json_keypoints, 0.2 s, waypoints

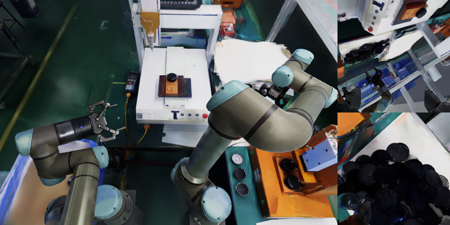R 487 -538 169, -9 9 -99, 68 74 0, 78. L 277 159 370, 52 -81 -26, 79 33 52, 87. Camera -107 -27 993, 54 0 -84, 2 -100 1
{"right": {"points": [497.7, -548.8, 287.7, 453.4, -574.3, 168.5, 520.0, -501.9, 168.9]}, "left": {"points": [214.9, 256.3, 401.6, 319.4, 176.6, 397.6, 234.6, 140.7, 342.1]}}

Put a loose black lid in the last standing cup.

{"right": {"points": [548.2, -611.0, 262.9, 501.2, -632.4, 144.1, 566.4, -559.4, 145.5]}, "left": {"points": [214.9, 256.3, 401.9, 319.5, 176.7, 397.9, 234.7, 140.8, 342.3]}}
